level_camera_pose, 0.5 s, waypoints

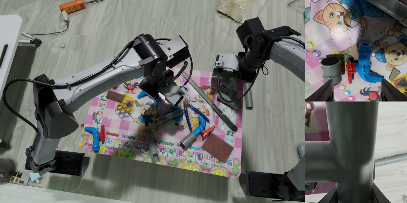R 286 676 297, 0 100 3, 26 -3 97, 30. L -10 625 234, 6 100 2, -62 5 -78, 51. Camera 726, -5 96 29, 100 5 0
R572669324500600503526497597030 L497656308506600502438505422051

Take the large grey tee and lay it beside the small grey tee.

R573670323499600500526500597001 L496666307500600499436499423051
